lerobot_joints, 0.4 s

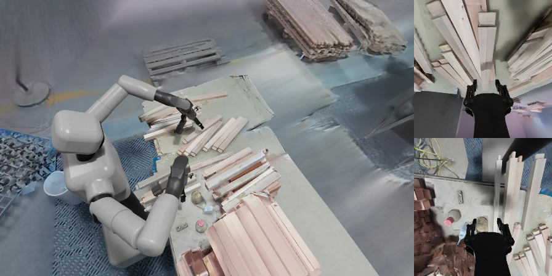R joints 131 50 -134 -115 13 -39 71, 299 -220 142, -14 0 -99, 0 100 0, 61. L joints -107 21 126 -67 9 -27 -55, 597 172 107, 35 9 -93, -24 97 0, 55. Camera 247 -653 1238, 25 51 -82, 89 -45 -1
{"right_j1.pos": 130.9, "right_j2.pos": 50.4, "right_j3.pos": -133.7, "right_j4.pos": -115.4, "right_j5.pos": 12.7, "right_j6.pos": -39.0, "right_j7.pos": 71.0, "right_grip.pos": 84, "left_j1.pos": -107.2, "left_j2.pos": 21.3, "left_j3.pos": 126.1, "left_j4.pos": -67.2, "left_j5.pos": 8.7, "left_j6.pos": -26.6, "left_j7.pos": -54.7, "left_grip.pos": 77}

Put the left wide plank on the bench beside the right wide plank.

{"right_j1.pos": 130.9, "right_j2.pos": 50.4, "right_j3.pos": -133.7, "right_j4.pos": -115.4, "right_j5.pos": 12.7, "right_j6.pos": -39.0, "right_j7.pos": 71.0, "right_grip.pos": 85, "left_j1.pos": -100.6, "left_j2.pos": 15.3, "left_j3.pos": 126.2, "left_j4.pos": -50.8, "left_j5.pos": 9.0, "left_j6.pos": -34.5, "left_j7.pos": -51.7, "left_grip.pos": 77}
